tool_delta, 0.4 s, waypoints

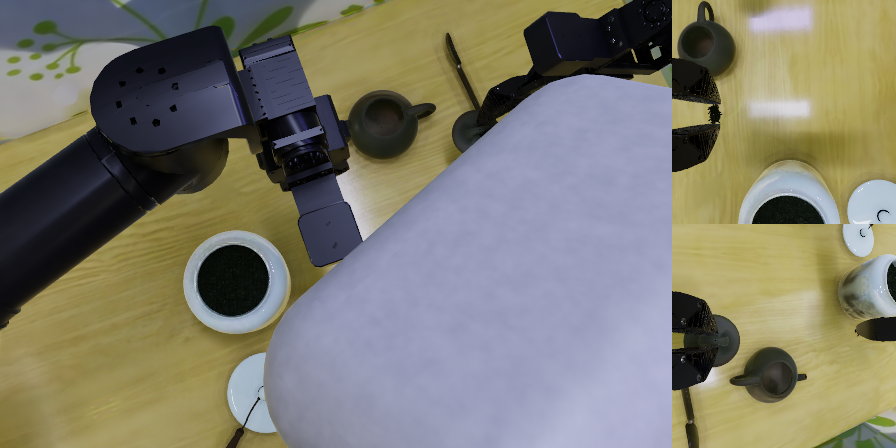R 180 767 243, -51 85 -13, -24 0 97, 9. L -24 749 177, 7 100 -2, -95 6 -32, 19. Camera 879, 0 99 16, 100 0 0

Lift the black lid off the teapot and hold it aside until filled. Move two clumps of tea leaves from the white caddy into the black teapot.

R500500500499499500491 L447412526508496493495
